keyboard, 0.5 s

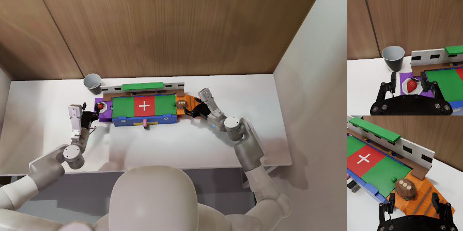R 95 1087 571, -58 47 66, 76 1 65, 68. L -345 1040 536, 3 26 97, 100 0 -3, 43. Camera 1228, 1 90 43, 100 -1 0

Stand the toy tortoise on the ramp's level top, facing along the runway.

R> d116 r36 s8 i9 e26 j4 x1
